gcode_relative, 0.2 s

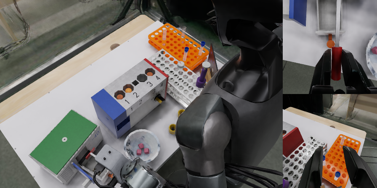R 259 -250 243, 79 49 -38, 52 -86 -2, 30. L 111 268 72, 43 9 -90, 24 -97 2, 15. Camera -75 345 773, 41 -36 -84, -66 -75 0

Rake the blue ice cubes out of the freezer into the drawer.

T1 G91 G1 X0.0 Y0.0 Z0.0 A0.0 B0.0 C0.0 S29.8
T2 G91 G1 X-0.8 Y0.6 Z-0.3 A0.0 B0.0 C-0.3 S0.0
